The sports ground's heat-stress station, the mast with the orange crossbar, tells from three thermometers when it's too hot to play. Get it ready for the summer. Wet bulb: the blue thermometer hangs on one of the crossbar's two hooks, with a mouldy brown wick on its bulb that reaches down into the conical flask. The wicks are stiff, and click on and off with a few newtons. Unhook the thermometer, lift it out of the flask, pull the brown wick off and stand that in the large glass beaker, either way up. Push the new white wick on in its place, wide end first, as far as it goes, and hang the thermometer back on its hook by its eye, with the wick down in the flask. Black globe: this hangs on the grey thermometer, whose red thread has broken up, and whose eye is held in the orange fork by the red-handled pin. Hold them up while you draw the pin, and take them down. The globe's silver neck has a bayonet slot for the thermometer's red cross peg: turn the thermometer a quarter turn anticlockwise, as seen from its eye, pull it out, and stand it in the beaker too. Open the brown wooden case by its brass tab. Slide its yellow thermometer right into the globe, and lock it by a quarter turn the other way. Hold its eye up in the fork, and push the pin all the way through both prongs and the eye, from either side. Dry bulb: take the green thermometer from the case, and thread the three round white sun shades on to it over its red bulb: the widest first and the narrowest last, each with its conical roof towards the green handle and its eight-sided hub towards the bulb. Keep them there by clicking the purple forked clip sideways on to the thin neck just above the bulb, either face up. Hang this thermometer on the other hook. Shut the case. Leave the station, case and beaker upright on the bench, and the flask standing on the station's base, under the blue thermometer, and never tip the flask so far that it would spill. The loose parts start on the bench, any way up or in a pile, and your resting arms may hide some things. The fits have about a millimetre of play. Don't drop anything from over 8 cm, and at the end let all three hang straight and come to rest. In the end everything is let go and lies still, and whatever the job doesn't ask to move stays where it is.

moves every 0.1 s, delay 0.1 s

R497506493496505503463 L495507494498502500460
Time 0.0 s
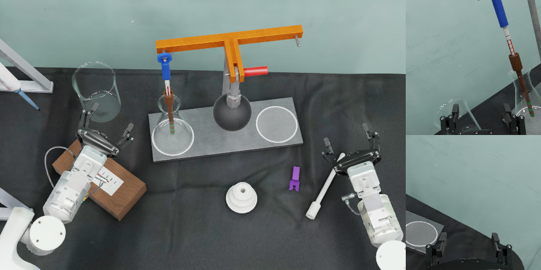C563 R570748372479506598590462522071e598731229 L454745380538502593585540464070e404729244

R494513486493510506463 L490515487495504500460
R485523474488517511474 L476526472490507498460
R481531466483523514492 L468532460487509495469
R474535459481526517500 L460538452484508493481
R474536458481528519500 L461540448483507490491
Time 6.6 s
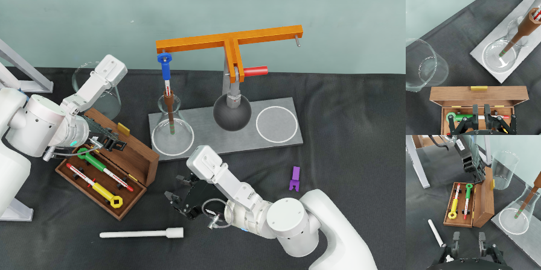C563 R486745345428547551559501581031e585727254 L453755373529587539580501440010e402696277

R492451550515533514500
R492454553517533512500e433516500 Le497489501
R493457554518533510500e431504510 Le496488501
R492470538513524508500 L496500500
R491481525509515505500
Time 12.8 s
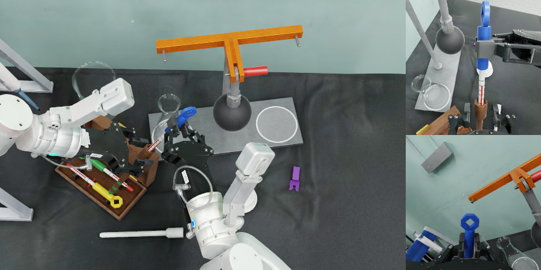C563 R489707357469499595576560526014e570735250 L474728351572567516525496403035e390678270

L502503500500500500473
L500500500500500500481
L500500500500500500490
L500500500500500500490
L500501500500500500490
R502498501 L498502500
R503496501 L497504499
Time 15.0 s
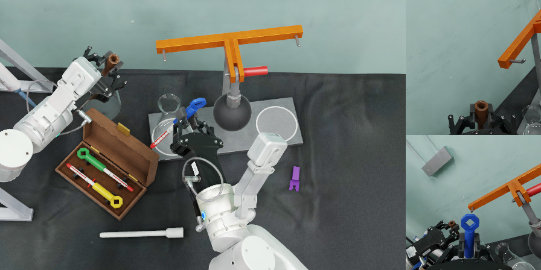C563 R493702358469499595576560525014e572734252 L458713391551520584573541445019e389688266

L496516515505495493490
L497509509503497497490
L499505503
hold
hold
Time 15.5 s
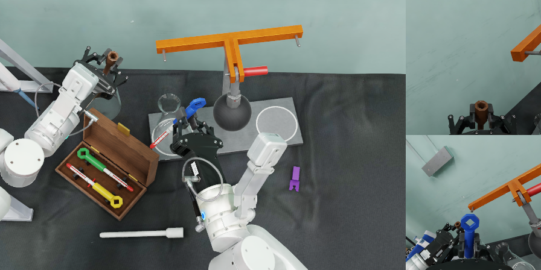C563 R493702358469499595576560525014e572734252 L457718396548511587579539452019e394696269

hold
L495518504503494498490
L490537507506488497490
L492555506503490497490
L492556505502493498490
L490552507501496499490
L491551506
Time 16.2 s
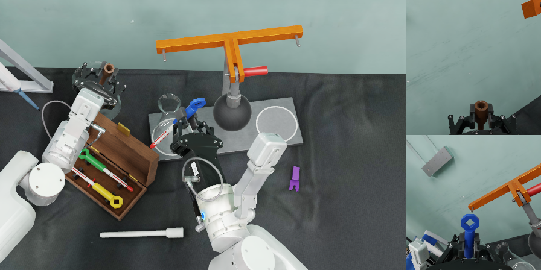C563 R493702358469499595576560525014e572734252 L452735400535502594586538467019e400705270

L493536505
L495524503
L499511501500500500514
L499507500499500500513
L500503500499501500511
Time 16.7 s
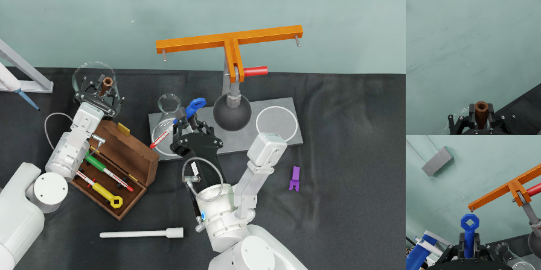C563 R493702358469499595576560525014e572734252 L450748402534502594587538468024e406710272

hold
L497500490
L494499480
L487501467496501502500
L485501460492503503500
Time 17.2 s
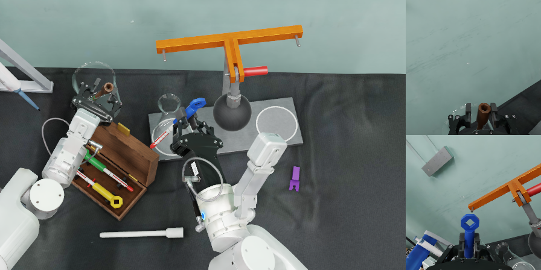C563 R493702358469499595576560525014e572734252 L448748397535503594586538467031e402708269

L484497460487505504500
L486496463483506506500e464470471
L493491449477511510500e464459466
L499488434472515513500
L518491435478517518500
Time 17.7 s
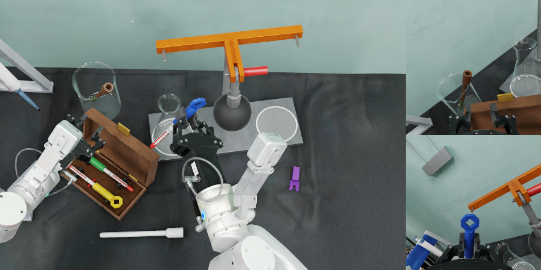C563 R493702358469499595576560525014e572734252 L443750374544539581576532444031e385695256

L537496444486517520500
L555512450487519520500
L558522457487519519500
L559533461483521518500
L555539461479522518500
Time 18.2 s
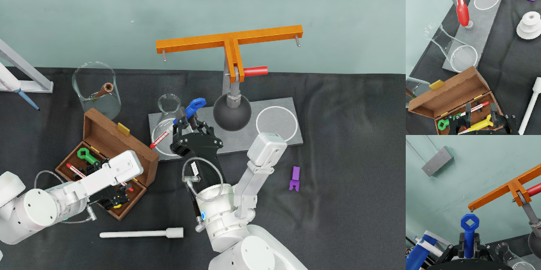C563 R493702358469499595576560525014e572734252 L463756348543576549542532415031e384688258

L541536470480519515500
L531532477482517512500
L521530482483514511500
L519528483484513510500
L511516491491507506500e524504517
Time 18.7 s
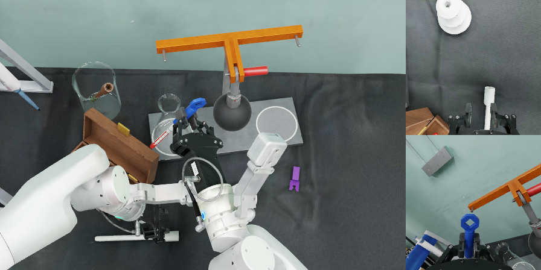C563 R493702358469499595576560525014e572734252 L480774333532595507508504400031e401690278

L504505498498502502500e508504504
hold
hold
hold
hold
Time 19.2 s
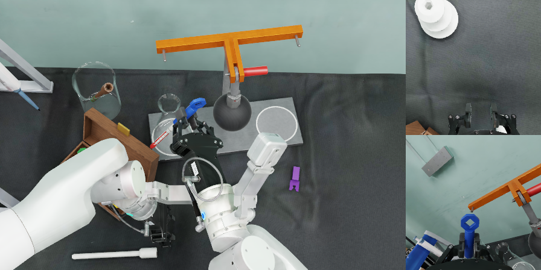C563 R493702358469499595576560525014e573734251 L482776332529596501503500400031e405691282

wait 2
R506506500499499498490 L490500491
R511512500498497495490 L479500483
R521521501497494491490 L470501476
R528527501496492488490 L468501474
R525521502497495491490 L477501480
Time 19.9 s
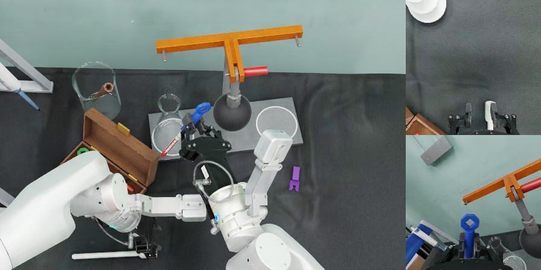C563 R498710358461507592580552530014e580733250 L472776324529596501503500400031e398690276

R516511501499498495490 L487501489
R505503499 L496501496
R502501500 L498501499
hold
hold
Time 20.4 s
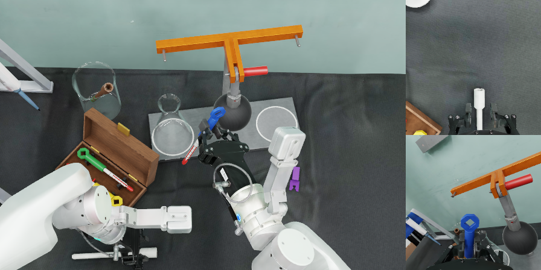C563 R502712358460510591582549531014e586731249 L469776321529596501504500400031e394689272

L503510500
L505520501
L506521500
L504517500500500501500
L503509500501500501477
L501504499500500500477
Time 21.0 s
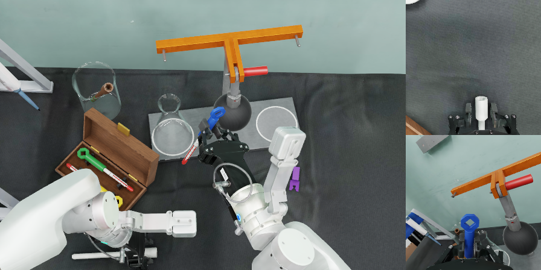C563 R502712358460510591581549531014e586731249 L471784321528596502504501400024e396692273

L500500500500500500484
L501500499500500500490
L500500500500500500490
L500500500500500500490
L501484502500499498490
L503468503500499495490
L506462512501496488490
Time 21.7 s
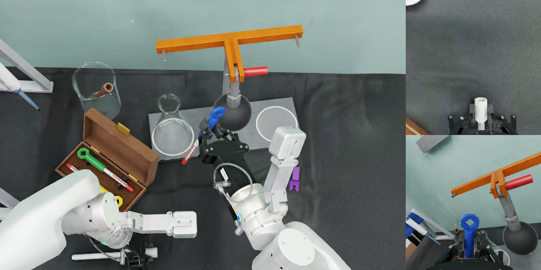C563 R502712358460510591581549531014e586731249 L472781321530595501504500400019e395692272

L509466517501494483490
L512466526502491474490
L516462533502488465490
L513461537501486462490
L513462537500486462490
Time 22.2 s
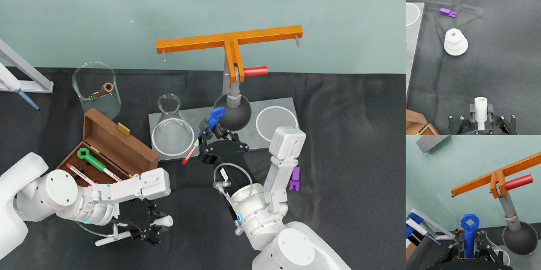C563 R502712358460510591581549531014e586731249 L480760332570571510517498401019e389692265

L512467533500487466490
L511473529501489470490
L510480520501492479490
L508486514500495486490
L506489508500498492490e505511500
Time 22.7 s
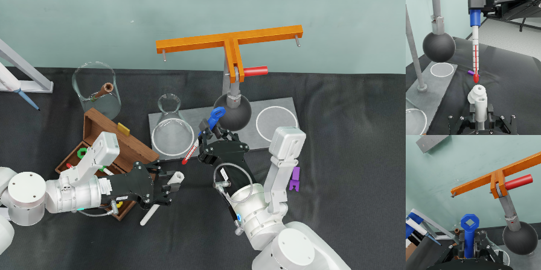C563 R502712358460510591581549531014e586731249 L486745346592528526531488406019e390700262

L504493505e503507499
L502496502
L501498501
hold
hold
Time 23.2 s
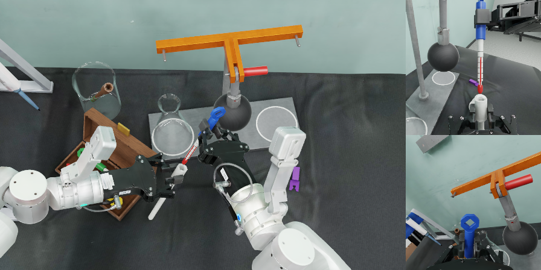C563 R502712358460510591581549531014e586731249 L488742348593523528531486406019e392702263

hold
L499497501501501501490
L498496502502501502490
L499495503
L499496502
L502494502
L503491503
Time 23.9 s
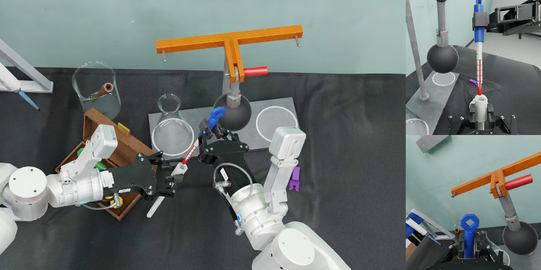C563 R502712358460510591581549531014e586731249 L488741348593525527530488406019e392701263

L504489504
L504489504
L505489503
L506489503
L506488503
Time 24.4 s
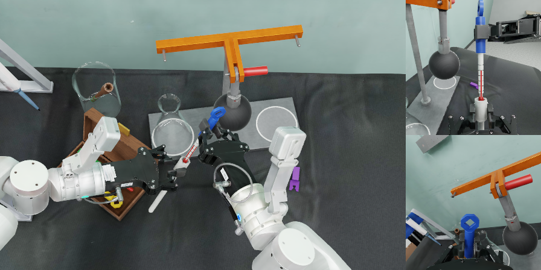C563 R502712358460510591581549531014e586731249 L489737350593525527531488406019e392700264

L506488503
L504490502
L502495501
L500499500
L500501500
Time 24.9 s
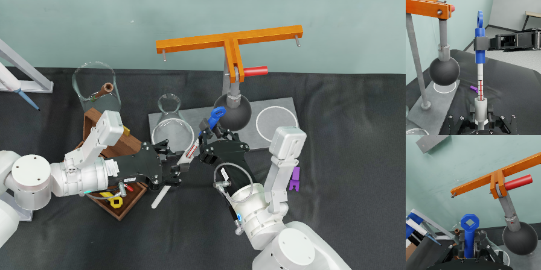C563 R502712358460510591581549531014e586731249 L491734350593525527531488406019e392700265

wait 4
L500500500500500500518
L500500500500500500518
L500500500500500500514
hold
hold
